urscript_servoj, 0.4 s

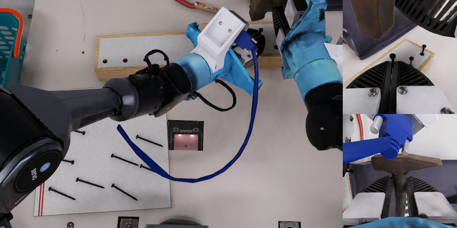R joints 31 90 -34 29 -45 77, 413 -125 179, 97 19 -16, 17 -5 98, 19. L joints -42 114 -59 15 -27 -11, 397 -92 84, 62 -68 -39, -74 -67 0, 2. Camera 1 -1 708, 37 8 -93, 4 -100 -7
servoj([0.5359, 1.5661, -0.5887, 0.5023, -0.7919, 1.3447]) # right
rq_move(203) # right
servoj([-0.7309, 1.9917, -1.0257, 0.2567, -0.4777, -0.1920]) # left
rq_move(251) # left

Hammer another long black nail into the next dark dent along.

servoj([0.5363, 1.5651, -0.5887, 0.5026, -0.7919, 1.3446]) # right
rq_move(255) # right
servoj([-0.7322, 1.9761, -1.0019, 0.2454, -0.5000, -0.1809]) # left
rq_move(255) # left
